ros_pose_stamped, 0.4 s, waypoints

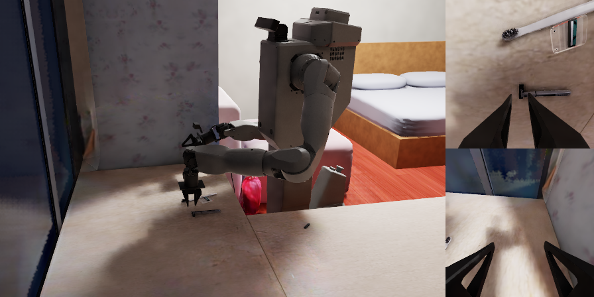R 448 -251 145, 94 0 -34, 0 -100 1, 89. L 539 146 47, 0 -7 -100, -99 11 -1, 29. Camera 965 1697 876, -32 -88 -34, -94 34 0
right_pose: {position: {x: 0.4482, y: -0.2512, z: 0.1447}, orientation: {x: 0.817, y: 0.002, z: 0.576, w: 0.004}}
right_gripper: {position: 0.0890}
left_pose: {position: {x: 0.5389, y: 0.1460, z: 0.0471}, orientation: {x: 0.668, y: -0.743, z: 0.026, w: 0.024}}
left_gripper: {position: 0.0291}

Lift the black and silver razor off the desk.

right_gripper: {position: 0.0881}
left_pose: {position: {x: 0.5324, y: 0.1433, z: 0.0122}, orientation: {x: 0.666, y: -0.745, z: 0.025, w: 0.027}}
left_gripper: {position: 0.0293}
